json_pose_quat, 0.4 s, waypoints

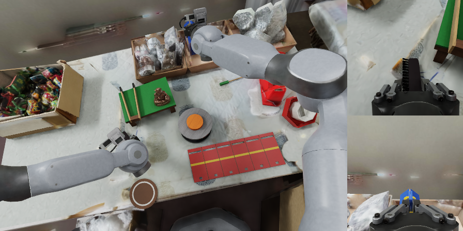R 873 -248 167, 86 -8 -50, -9 -100 0, 7. L 503 165 17, 52 22 -82, 39 -92 0, 38. Camera 137 -56 851, 45 0 -89, -27 -95 -14
{"right": {"position": [0.873, -0.248, 0.167], "rotation": [0.021, 0.866, -0.041, 0.498], "gripper": 0.007}, "left": {"position": [0.503, 0.165, 0.017], "rotation": [0.059, -0.935, -0.192, -0.293], "gripper": 0.038}}

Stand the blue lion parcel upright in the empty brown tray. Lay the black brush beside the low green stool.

{"right": {"position": [0.874, -0.250, 0.137], "rotation": [0.024, 0.866, -0.040, 0.498], "gripper": 0.000}, "left": {"position": [0.503, 0.166, 0.017], "gripper": 0.000}}
